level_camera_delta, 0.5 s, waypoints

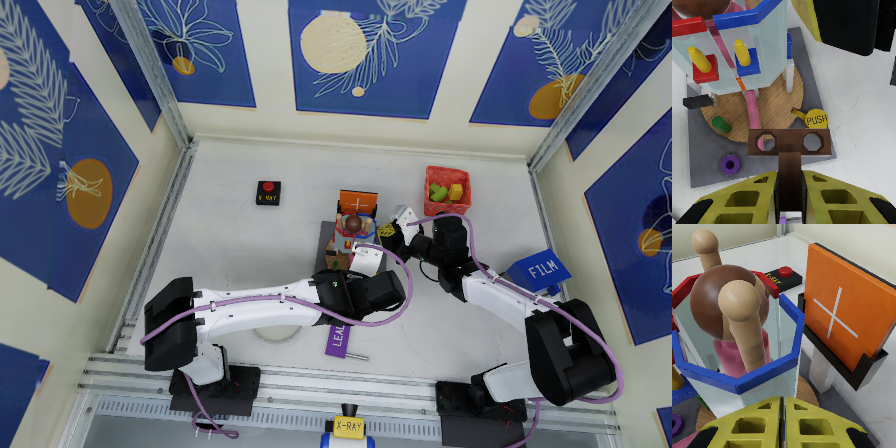R 127 784 457, -75 35 57, 60 -1 80, 0. L 78 774 334, 22 72 65, 95 -1 -30, 10. Camera 946, 2 85 52, 100 -2 0

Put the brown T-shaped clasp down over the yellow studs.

R500500500 L477467547503477501490
